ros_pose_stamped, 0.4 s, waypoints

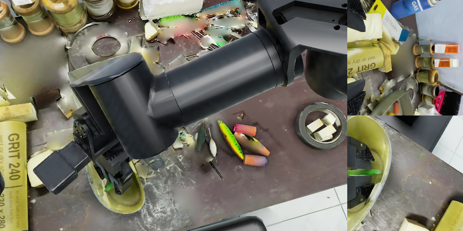R 283 97 55, -28 19 -94, 84 53 -14, 12. L 374 331 144, 79 -22 -57, -26 -96 0, 82. Camera 167 -3 767, 30 -8 -95, -26 -97 0
right_pose: {position: {x: 0.2833, y: 0.0967, z: 0.0549}, orientation: {x: -0.486, y: -0.857, z: -0.013, w: 0.168}}
right_gripper: {position: 0.0119}
left_pose: {position: {x: 0.3736, y: 0.3307, z: 0.1437}, orientation: {x: 0.878, y: -0.117, z: 0.461, w: 0.062}}
left_gripper: {position: 0.0824}

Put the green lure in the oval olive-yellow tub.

right_pose: {position: {x: 0.2823, y: 0.0957, z: 0.0424}, orientation: {x: -0.486, y: -0.858, z: -0.011, w: 0.168}}
right_gripper: {position: 0.0000}
